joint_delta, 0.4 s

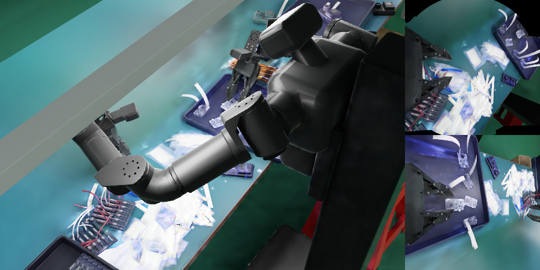R joints -8 -53 17 -119 5 35 77, 380 -199 44, 1 52 -85, 100 -4 0, 40. L joints -54 51 -53 -76 -3 -19 -93, 444 270 72, -22 -32 -92, -81 58 -1, 53. Camera -427 951 1253, 45 -55 -70, -77 -64 0

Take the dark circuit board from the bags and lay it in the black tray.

R498500512529509474494487 L491493483539492463506501
